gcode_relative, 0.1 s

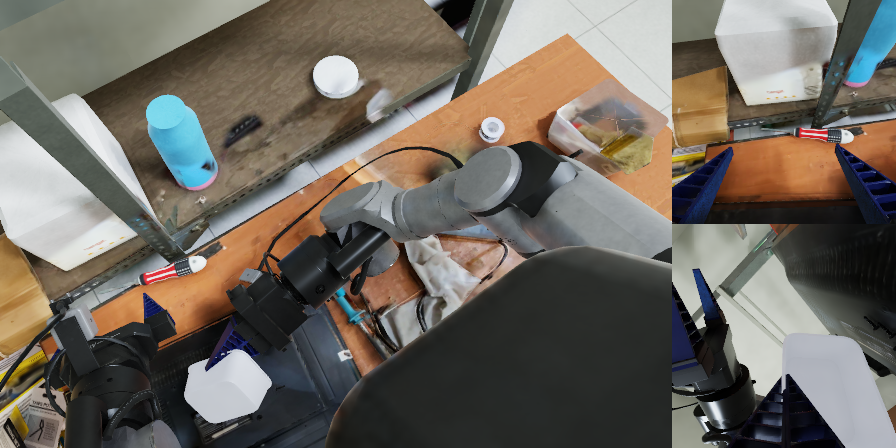R 300 136 150, -5 98 -17, -67 -16 -72, 2. L 445 216 162, 82 -13 -56, -17 -99 -2, 103. Camera 146 29 922, 28 -20 -94, -58 -82 0

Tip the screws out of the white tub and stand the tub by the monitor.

T1 G91 G1 X0.7 Y-2.9 Z4.6 A-0.6 B-3.6 C-0.5 S0.0
